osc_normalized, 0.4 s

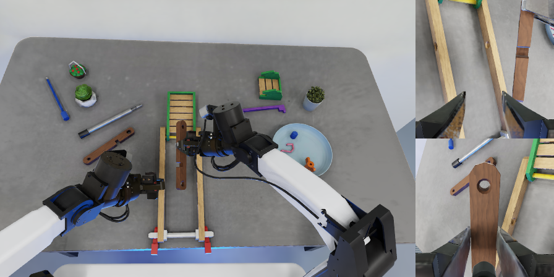R 348 8 167, 27 71 -65, 31 -71 -63, 24. L 257 76 142, 44 -52 -73, -16 -84 51, 36. Camera 3 -1 842, 48 -7 -88, -1 -100 8

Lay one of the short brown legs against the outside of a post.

[-0.001, 0.000, -0.001, 0.000, 0.000, 0.000, 1.00, -0.006, -0.080, 0.044, -0.164, -0.131, -0.007, 0.15]
